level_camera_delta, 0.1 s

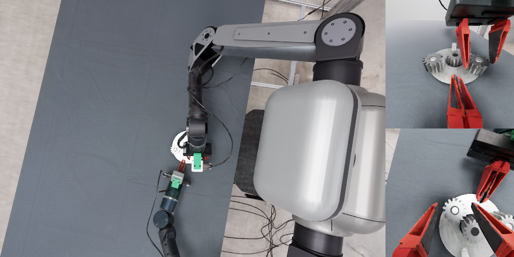R 18 888 -56, -1 87 -49, -100 0 1, 57. L -40 910 -83, 31 33 89, 95 -2 -32, 0. Camera 925, 0 100 7, 100 0 0

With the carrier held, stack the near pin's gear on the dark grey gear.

R502510500500500500501 L499515494497498503500
